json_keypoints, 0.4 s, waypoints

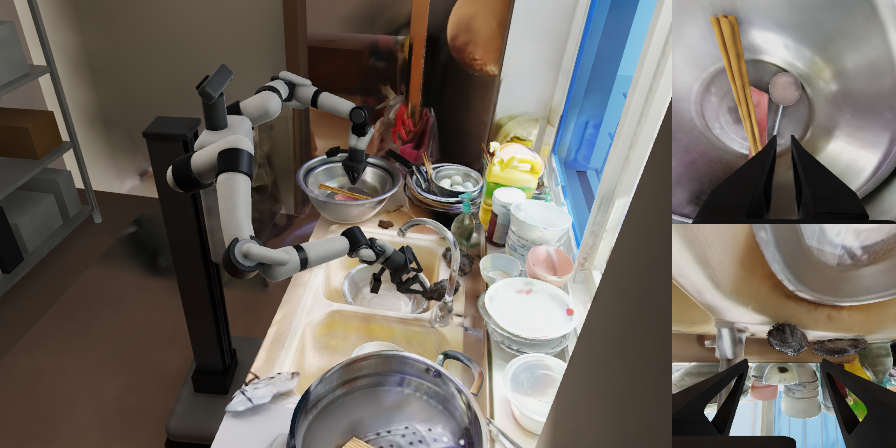R 556 -154 194, 76 9 -65, -13 99 -2, 89. L 334 350 204, -5 2 -100, 33 94 1, 16. Camera 444 -1289 1143, -9 82 -56, 99 11 0
{"right": {"points": [465.0, -165.3, 271.8, 563.1, -208.5, 194.9, 548.3, -100.1, 193.0]}, "left": {"points": [339.5, 346.7, 323.9, 339.6, 366.8, 204.2, 327.5, 332.5, 204.0]}}

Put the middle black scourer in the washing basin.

{"right": {"points": [508.5, -155.8, 228.4, 607.4, -196.3, 151.0, 591.2, -87.8, 151.3]}, "left": {"points": [379.5, 263.1, 376.5, 381.0, 282.9, 256.6, 368.0, 247.0, 256.6]}}
